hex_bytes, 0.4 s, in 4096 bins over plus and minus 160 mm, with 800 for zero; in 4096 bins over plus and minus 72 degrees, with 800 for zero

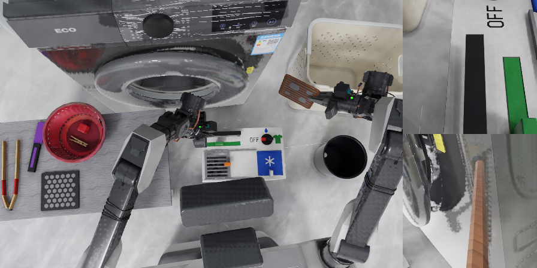R 353 944 285, -74 57 36, 52 15 84, 6. L 31 1062 190, 51 86 3, 3 1 -100, 9. Camera 1400, 0 99 17, 100 0 0

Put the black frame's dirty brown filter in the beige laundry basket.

92CCC764C519713A97FFF7847F68D380180E7FF9DE
